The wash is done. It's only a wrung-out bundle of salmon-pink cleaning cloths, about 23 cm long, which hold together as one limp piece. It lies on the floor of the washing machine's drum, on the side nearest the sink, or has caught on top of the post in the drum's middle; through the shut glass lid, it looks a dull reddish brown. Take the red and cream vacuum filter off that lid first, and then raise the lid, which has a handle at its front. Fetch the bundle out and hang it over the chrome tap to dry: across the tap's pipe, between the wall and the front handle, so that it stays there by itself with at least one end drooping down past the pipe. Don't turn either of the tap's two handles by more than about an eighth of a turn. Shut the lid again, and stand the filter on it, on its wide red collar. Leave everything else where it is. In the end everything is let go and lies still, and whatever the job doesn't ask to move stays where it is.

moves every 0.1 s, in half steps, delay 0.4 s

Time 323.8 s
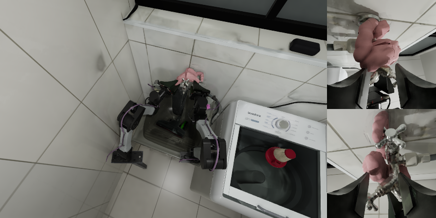C562 R547677387516501599486599502052 L523682393564473572461408500042

R505484515
R506484512
R506484512
R505484511
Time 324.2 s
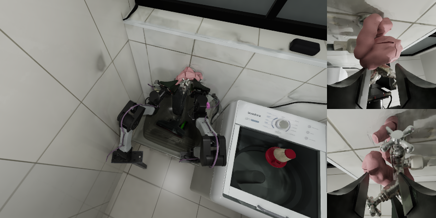C562 R547676390516499599486599503052 L523682393564473572461408500042

R505488509
R505498504
R504504503
R504506503
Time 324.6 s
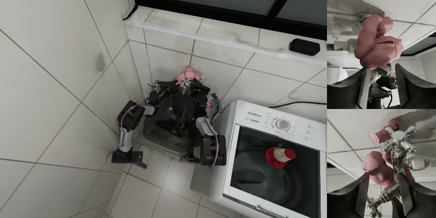C562 R547675390516498599486599504052 L523682393564473572461408500042

R501504502
R501504502
R500504500
R500504500
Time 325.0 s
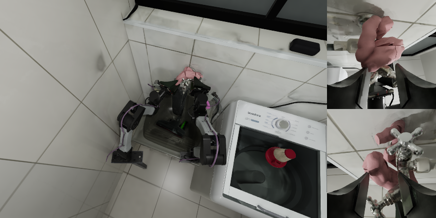C562 R548673391517498598486599505052 L523682393564473572461408500042

hold
hold
hold
R498504496 L503500501
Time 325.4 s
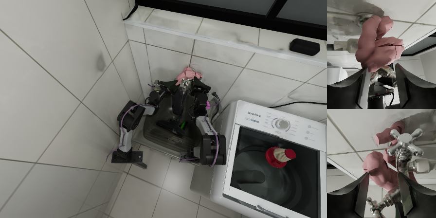C562 R548674391518498598486599504052 L523682393564473572461408500042

R499502494 L503498501
R499502489 L506498504
R498502483 L509496504
R495498478500500500507 L511496508
R494496471500498500507 L513500509
R492496475 L512508510
R491494473503498501510 L513514509
R491496473500498500510 L513518509
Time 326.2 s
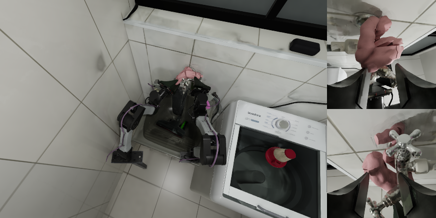C562 R548674391518499598486599504053 L523681394564472572460408499042

R491496473500498500506 L514520511495500503500
R491494473503496501509 L516518510495500503500
R491494473503496501509 L519518511495500503500
R491500478503496501506 L515518508495500503500
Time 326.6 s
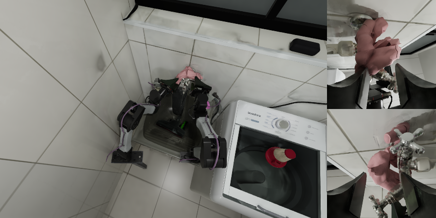C562 R548672390519499598486599503064 L524678394563470571459409498042

R490502480 L513518504495500503500
R491504482 L512520505493498504500
R489506483 L510522506493498504500
R489506483 L509520504493498504500
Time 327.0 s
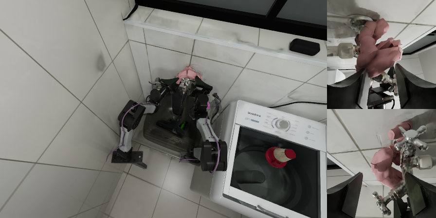C562 R548671388519499598486599504076 L525678395564470571459409498042

R491506482 L507518505495498503500
R494502488 L507516505
R496494493 L504514507
R496492497 L501510506
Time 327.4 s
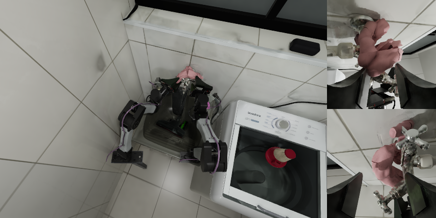C562 R548671387519499598486599503076 L525678395564470571459409498042

R496492497 L498504505
R496492497
R497492499
R497492499
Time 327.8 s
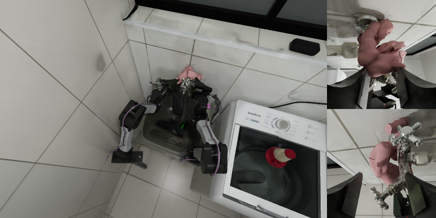C562 R547672386519500598486599503076 L526680396564472571460408500042

R497494499
hold
hold
hold
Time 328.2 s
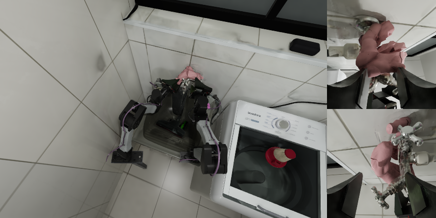C562 R547672385519499598486599503076 L526681396564473572460408500042

hold
R493496508498500501494
R488492515498500501494
R489490523498500501491
R495488534498502501494
R504486543500504500495
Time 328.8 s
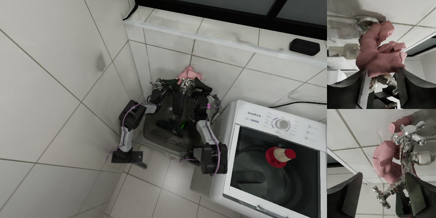C562 R547671385518498598486599504075 L526681396564473572460408500042

R506484542
R508484534
R510480529
R513478529504506500500
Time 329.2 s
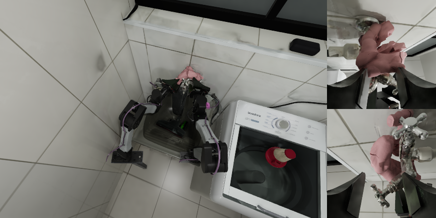C562 R544671387516499599486599503065 L526681396564472572460408500042

R514478531504506500500
R515478533503506501500
R515478533
R515480529
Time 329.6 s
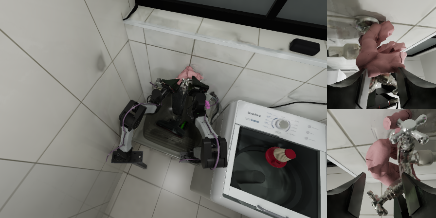C562 R544672390516500599486599502064 L526681396564472572460408500042

R513484525
R513488520
R512490519
R512490519
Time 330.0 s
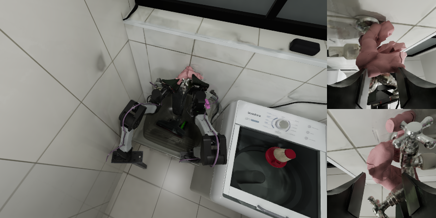C562 R544671393516500599486599503064 L526681396564472572460408500042

R512490519
R512494514
R509502509
R506504504
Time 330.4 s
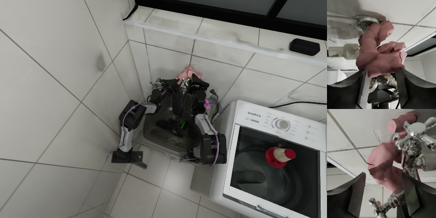C562 R544670394516499599486599503064 L526681396564472572460408500042

hold
hold
hold
hold
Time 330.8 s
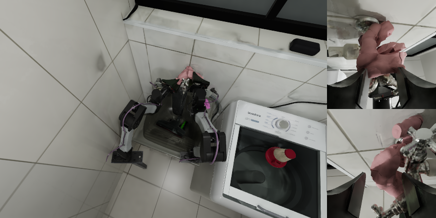C562 R545670396517499598486599504064 L526681396564472572460408500042

hold
hold
hold
hold
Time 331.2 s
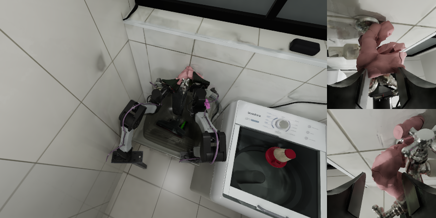C562 R545669396517498598486599504064 L526681396564472572460408500042

hold
hold
hold
hold
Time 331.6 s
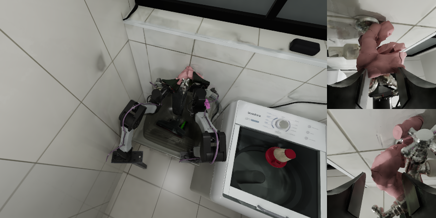C562 R545669396517499598486599504064 L526681396564472572460408500042

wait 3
R500498500502498499494
R500498500502498499494
R499498498502498499489
R495500498500498500489
R495500498500498500489
R495500498500498500489
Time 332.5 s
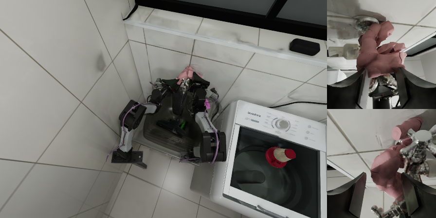C562 R546670396518499598486599503061 L526681396564472572460408500042

R495500498500498500489
R496500500500498500489
R497500499502498499489
R497500499500500500489
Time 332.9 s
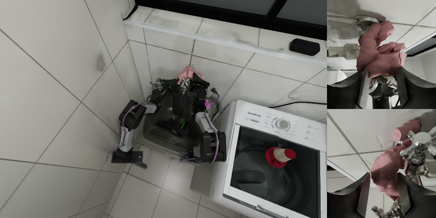C562 R546670396518499598486599503045 L526681396564472572460408500042

R497502499499500498489
R497506499497500499489
R500504500499500498489
R500504500499500498494
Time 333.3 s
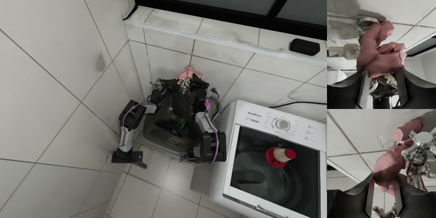C562 R546669396518498598486599504030 L526681396564472572460408500042

R500504500499500498494
R500504500499500498494
R500504500499500498504
R500504500
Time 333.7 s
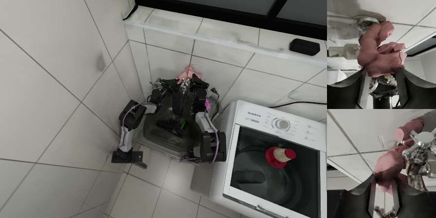C562 R546669396518498598486599505026 L526681396564472572460408500042

R500504500
R500504500
R500504500
R500504500
R500504500
R497504499
R497504499
R498504501
R500504500
R500504500
R500504500
R500504500
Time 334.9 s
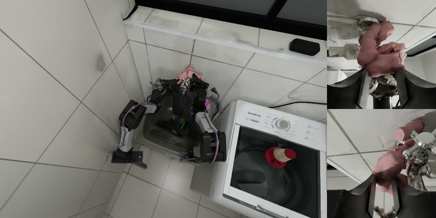C562 R546669396518498598487599505026 L526681396564472572460408500042

R500504500
R500504500
R500504500
R499504498
R499504498
R499504498
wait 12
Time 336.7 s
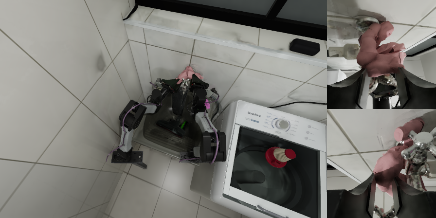C562 R546669396518498598487599505026 L526681396564472572460408500042

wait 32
R504496500 L499500498500500500506
R510494497 L500500500500500500506
R512494494500502500500 L500500500500500500513
R515494490 L500500500500500500509
R518496486501508502500 L499500498500500500512
R518500482503512505500 L499502498500500500507
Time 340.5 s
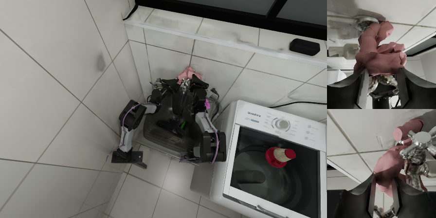C562 R546670396518499598487599504026 L526681396564472572460408500045

R519502479504516507500 L498504496
R519504479506520508500 L498508496
R521502485506520508500 L498510496
R521502485507522510500 L496508497
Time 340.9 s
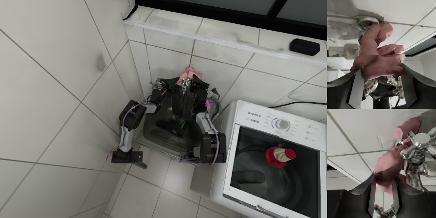C562 R547670395518500598487599503026 L526680396564472572460408500059

R521506485507522510500 L496508497
R521508485507520510500 L497510499
R522510486505516511500 L499510498
R520514487505514511500 L496512497
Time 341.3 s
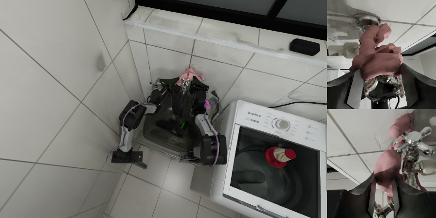C562 R547671393522500597486599503026 L526681395564472572460408499061

R520512490505512509500 L497512499
R518512491504510507500 L497514499
R519510493501510506500 L497512499
R517510494501510506500 L497512499
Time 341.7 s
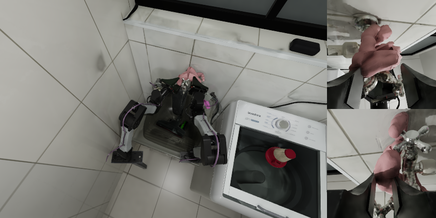C562 R547671392527498596484599506026 L526680395564471571460408499061

R517510494501510506500 L498512501
R517510494501510506500 L500510500
R517510494501510506500 L500510500
R517510494501510506500 L499508503
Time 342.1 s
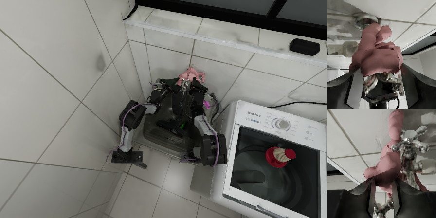C562 R547672392527497596483598507026 L526681395564471571460409499061

R517510494501510506500 L499506503
R520510494501510506500 L501506502
R520510494501510506500 L501506502
R520510494501510506500 L501506502
